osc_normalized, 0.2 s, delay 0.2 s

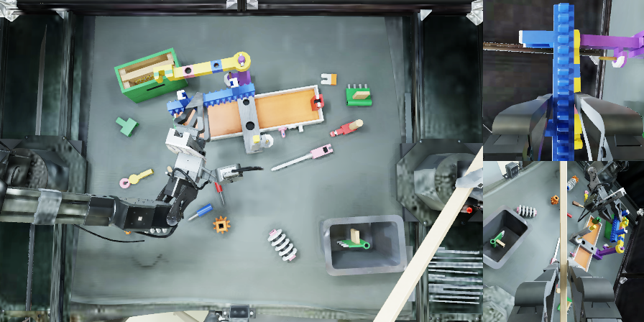R -6 -297 337, -2 68 -73, 72 51 46, 8. L 147 74 170, 95 -28 -10, -12 -5 -99, 21. Camera -5 -7 717, 7 1 -100, 1 -100 0

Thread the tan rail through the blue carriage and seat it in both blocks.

[0.001, 0.003, 0.000, 0.000, 0.000, 0.000, 1.00, -0.003, -0.005, -0.069, 0.020, -0.015, -0.007, 1.00]
